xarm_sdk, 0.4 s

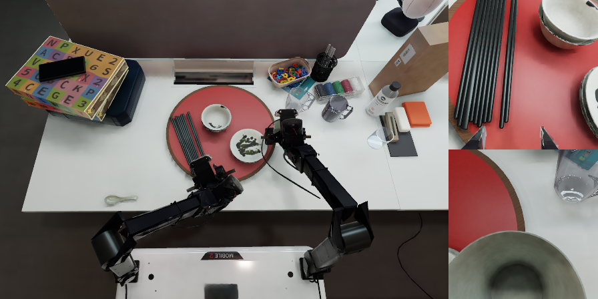R 462 -229 123, 71 0 -70, 0 -100 0, 65. L 321 37 117, 80 14 -59, 33 -91 24, 37. Camera 3 1 1024, 39 -2 -92, -2 -100 1
right.set_servo_cartesian([461.9, -228.5, 123.4, 179.6, -45.6, 0.6])
right.set_gripper_position(631)
left.set_servo_cartesian([321.0, 36.7, 116.8, 158.1, -50.6, 37.1])
left.set_gripper_position(355)

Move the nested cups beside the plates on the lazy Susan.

right.set_servo_cartesian([502.7, -206.5, 117.1, 179.5, -44.8, 0.0])
right.set_gripper_position(240)
left.set_servo_cartesian([303.6, 103.0, 102.3, 160.8, -45.6, 50.7])
left.set_gripper_position(345)
